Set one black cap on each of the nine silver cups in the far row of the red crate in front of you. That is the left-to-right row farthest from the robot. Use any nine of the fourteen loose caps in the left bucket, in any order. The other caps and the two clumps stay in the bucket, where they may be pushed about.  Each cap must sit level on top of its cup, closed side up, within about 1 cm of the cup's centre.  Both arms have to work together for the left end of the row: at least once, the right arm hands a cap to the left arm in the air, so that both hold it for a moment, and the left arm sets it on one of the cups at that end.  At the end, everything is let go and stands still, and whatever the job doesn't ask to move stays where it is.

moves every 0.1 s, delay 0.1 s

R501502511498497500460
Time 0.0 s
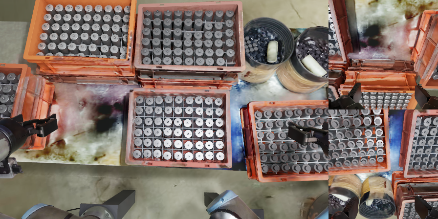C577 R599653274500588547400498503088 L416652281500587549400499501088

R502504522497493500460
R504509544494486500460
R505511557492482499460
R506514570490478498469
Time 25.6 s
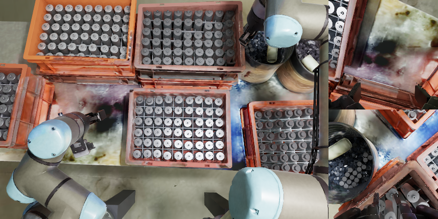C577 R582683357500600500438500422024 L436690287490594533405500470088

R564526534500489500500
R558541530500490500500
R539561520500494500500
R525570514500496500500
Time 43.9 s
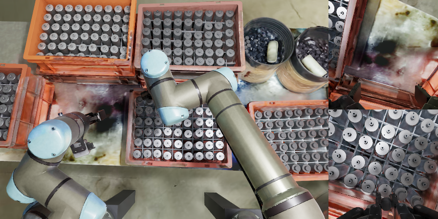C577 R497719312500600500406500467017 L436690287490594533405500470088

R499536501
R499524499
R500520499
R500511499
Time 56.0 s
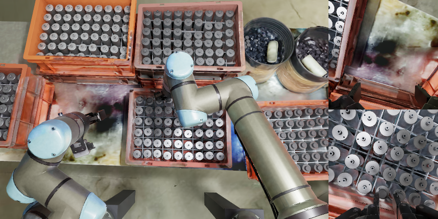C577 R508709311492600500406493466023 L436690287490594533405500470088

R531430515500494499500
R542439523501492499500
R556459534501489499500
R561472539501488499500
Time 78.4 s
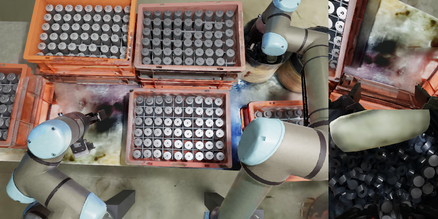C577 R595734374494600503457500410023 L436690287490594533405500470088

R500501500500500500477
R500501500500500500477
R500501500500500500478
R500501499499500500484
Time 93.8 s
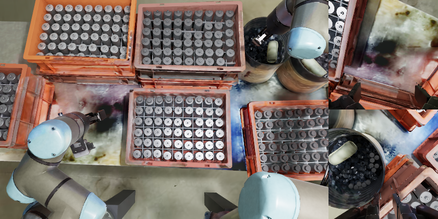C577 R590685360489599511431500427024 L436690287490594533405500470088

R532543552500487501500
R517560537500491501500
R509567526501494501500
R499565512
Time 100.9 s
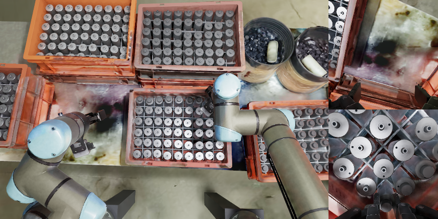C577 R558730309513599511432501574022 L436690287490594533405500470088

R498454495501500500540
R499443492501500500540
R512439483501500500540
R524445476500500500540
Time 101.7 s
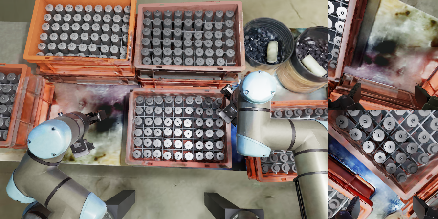C577 R570697297513599511432500574088 L436690287490594533405500470088

R508492494
R504496498
hold
hold
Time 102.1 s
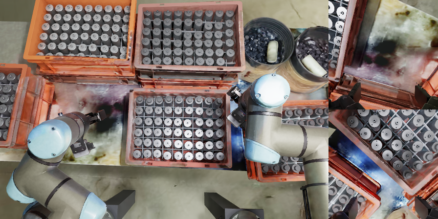C577 R572695295513599511432500574088 L436690287490594533405500470088

hold
hold
hold
hold
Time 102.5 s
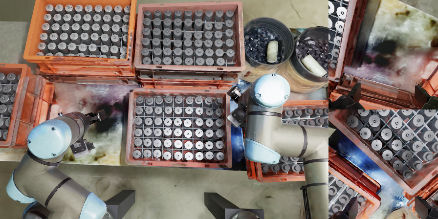C577 R572695295513599511432500574088 L436690287490594533405500470088

hold
hold
hold
hold
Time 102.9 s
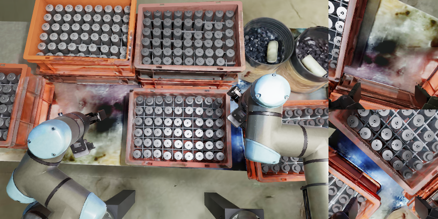C577 R572695295513599511432500574088 L436690287490594533405500470088

hold
hold
hold
hold
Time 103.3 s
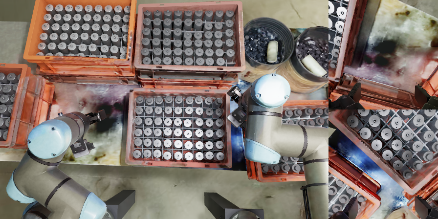C577 R572695295513599511432500574088 L436690287490594533405500470088

done
